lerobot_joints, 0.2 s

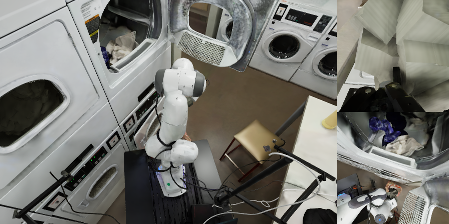R joints -20 20 -1 -131 39 161 -103, 533 -203 1153, 28 10 -96, -68 72 -12, 50. Camera -351 84 2283, 56 -11 -82, -19 -98 0
{"j1.pos": -20.1, "j2.pos": 20.4, "j3.pos": -0.8, "j4.pos": -131.4, "j5.pos": 39.2, "j6.pos": 161.0, "j7.pos": -102.7, "grip.pos": 56}

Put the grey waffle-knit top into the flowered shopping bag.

{"j1.pos": -20.1, "j2.pos": 20.4, "j3.pos": -0.8, "j4.pos": -131.4, "j5.pos": 39.1, "j6.pos": 161.0, "j7.pos": -102.7, "grip.pos": 100}
